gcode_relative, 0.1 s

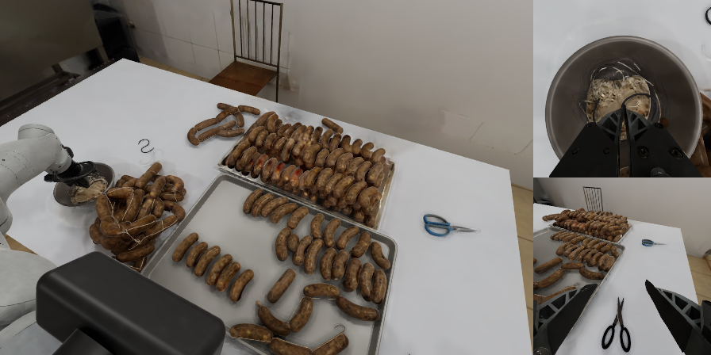R 262 -405 184, 77 30 -57, 38 -92 2, 82. L 314 728 46, 17 17 -97, 70 -72 -1, 3. Camera 76 -101 787, 58 28 -77, 44 -90 0

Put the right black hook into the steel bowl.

T2 G91 G1 X0.0 Y0.0 Z0.0 A0.0 B0.0 C0.0 S0.0
